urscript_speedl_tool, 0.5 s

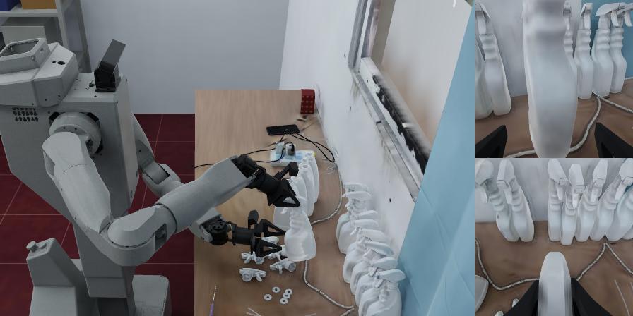R 180 1097 1365, 79 61 4, 5 0 -100, 27. L 140 1270 1376, 98 -3 -20, -20 4 -98, 75. Base. Camera 1404, 0 56 83, 100 0 0

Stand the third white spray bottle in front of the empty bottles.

speedl(in_tool([0.003, 0.000, -0.002, 0.00, 0.00, 0.00]), a=5) # right
rq_move(255) # right
speedl(in_tool([0.022, -0.004, 0.099, 0.05, 0.04, 0.01]), a=5) # left
rq_move(48) # left
set_base([0.000, 0.000, 0.000])
